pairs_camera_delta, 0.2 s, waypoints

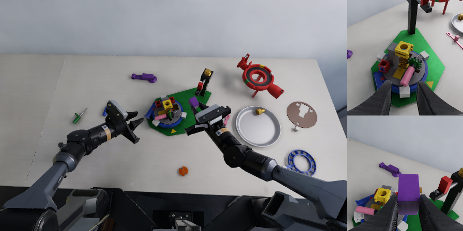R 81 -28 701, -43 -63 65, 88 -45 15, 22. L -132 8 745, 63 -32 71, 68 67 -29, 27. Camera 871, 0 -42 -91

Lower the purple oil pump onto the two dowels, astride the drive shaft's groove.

R: position x=-13 y=+0 z=+33 rotation rx=-5.7 ry=-0.3 rz=+9.5 grip=-12 | L: position x=-1 y=+0 z=+1 rotation rx=+0.0 ry=+0.1 rz=-0.1 grip=+1
